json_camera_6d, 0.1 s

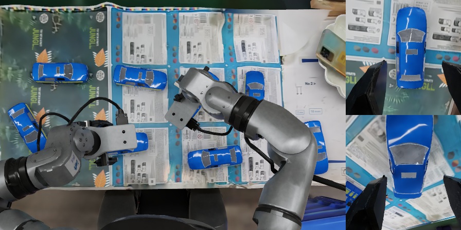R 57 -54 830, 7 -1 100, -82 -57 5, 60. L -131 62 784, 29 9 95, 14 98 -14, 60. Camera 865, 3 -13 -99
{"right": {"position": [0.057, -0.054, 0.830], "rotation": [-0.572, 0.819, 0.044, -0.818, -0.573, 0.050], "gripper": 0.060}, "left": {"position": [-0.131, 0.062, 0.784], "rotation": [0.946, -0.170, -0.275, 0.137, 0.981, -0.135], "gripper": 0.060}}

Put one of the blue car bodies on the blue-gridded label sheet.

{"right": {"position": [0.059, -0.052, 0.840], "rotation": [-0.572, 0.819, 0.045, -0.817, -0.573, 0.058], "gripper": 0.060}, "left": {"position": [-0.131, 0.062, 0.784], "rotation": [0.946, -0.170, -0.275, 0.137, 0.981, -0.136], "gripper": 0.060}}
